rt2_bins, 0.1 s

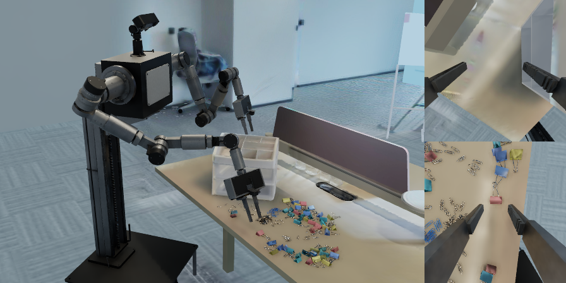R 578 -187 64, 39 -24 -89, -51 -86 0, 41. L 391 391 206, 29 -3 -96, 1 -100 4, 92. Camera 944 -1678 932, -32 88 -34, 94 34 0

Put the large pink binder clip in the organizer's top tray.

0 131 126 122 128 128 128 139 128 128 128 128 128 128 0
